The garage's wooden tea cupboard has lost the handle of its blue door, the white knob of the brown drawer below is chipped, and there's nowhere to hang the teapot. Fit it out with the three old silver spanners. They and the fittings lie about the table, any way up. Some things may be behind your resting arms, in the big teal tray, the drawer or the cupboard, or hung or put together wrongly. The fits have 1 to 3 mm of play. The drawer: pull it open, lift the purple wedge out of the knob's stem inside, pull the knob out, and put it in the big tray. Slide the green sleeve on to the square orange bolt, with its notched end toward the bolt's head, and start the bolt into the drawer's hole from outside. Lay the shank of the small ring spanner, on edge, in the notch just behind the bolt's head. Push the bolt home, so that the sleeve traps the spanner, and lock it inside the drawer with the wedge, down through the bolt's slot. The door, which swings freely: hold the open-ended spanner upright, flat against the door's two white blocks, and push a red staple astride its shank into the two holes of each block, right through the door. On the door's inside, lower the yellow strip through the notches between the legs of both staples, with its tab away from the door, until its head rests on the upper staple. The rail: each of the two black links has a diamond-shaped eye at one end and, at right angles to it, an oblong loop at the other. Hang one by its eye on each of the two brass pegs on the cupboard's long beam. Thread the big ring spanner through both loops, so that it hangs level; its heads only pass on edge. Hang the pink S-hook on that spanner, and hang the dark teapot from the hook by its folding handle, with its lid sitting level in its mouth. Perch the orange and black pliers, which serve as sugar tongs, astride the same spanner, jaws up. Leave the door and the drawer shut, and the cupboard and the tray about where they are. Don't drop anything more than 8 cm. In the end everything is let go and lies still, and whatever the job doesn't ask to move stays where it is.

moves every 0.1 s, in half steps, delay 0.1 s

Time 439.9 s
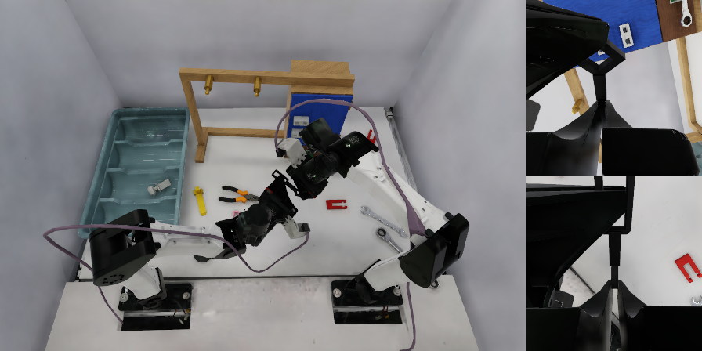C558 R525686347459590516558512580006 L514681358558513581473596504006

L500498500500500498495
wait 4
R500500500500500500514
R500500500500500500514
R500500500500500500513
hold
hold
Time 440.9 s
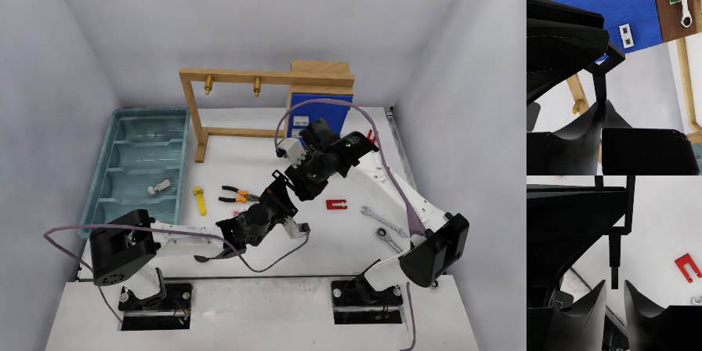C558 R525686347459590516558512580018 L514681358558513580473596504006

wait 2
R510480496
R518462493
R533428484
R545398478
R539418478
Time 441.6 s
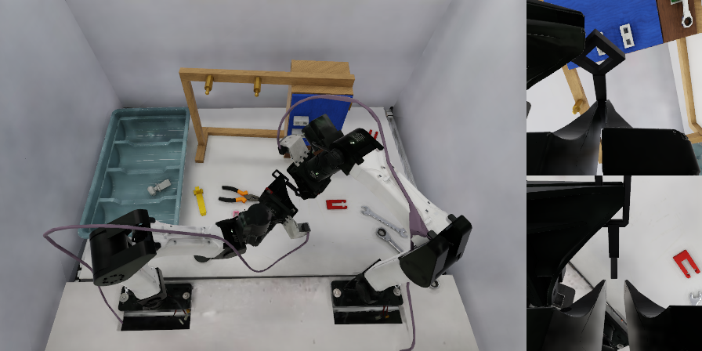C558 R527680347459590517559512580018 L514681358558513580473596504006

R527454473496494498500
R515492471490494496500
R507504480490494496500
R503500486492494498500
